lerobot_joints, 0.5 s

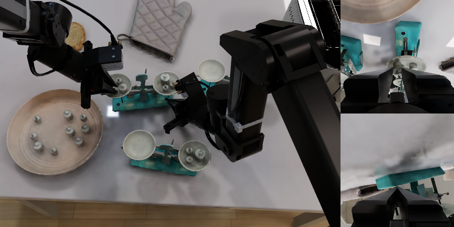R joints 21 160 55 78 -21 1, 398 -18 30, 62 64 -45, -61 76 22, 0. L joints -6 130 77 -28 38 80, 393 119 114, 1 -58 -82, 100 6 -3, 14. Camera 3 4 711, 47 -3 -88, -4 -100 1
{"right_j1.pos": 21.1, "right_j2.pos": 159.6, "right_j3.pos": 54.8, "right_j4.pos": 77.6, "right_j5.pos": -21.1, "right_j6.pos": 0.6, "right_grip.pos": 0, "left_j1.pos": -5.9, "left_j2.pos": 130.4, "left_j3.pos": 77.0, "left_j4.pos": -28.5, "left_j5.pos": 37.6, "left_j6.pos": 79.6, "left_grip.pos": 17}

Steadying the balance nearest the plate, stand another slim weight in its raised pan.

{"right_j1.pos": 21.1, "right_j2.pos": 160.0, "right_j3.pos": 54.5, "right_j4.pos": 75.0, "right_j5.pos": -20.4, "right_j6.pos": 0.6, "right_grip.pos": 0, "left_j1.pos": -6.0, "left_j2.pos": 130.6, "left_j3.pos": 77.1, "left_j4.pos": -27.9, "left_j5.pos": 37.0, "left_j6.pos": 79.5, "left_grip.pos": 10}
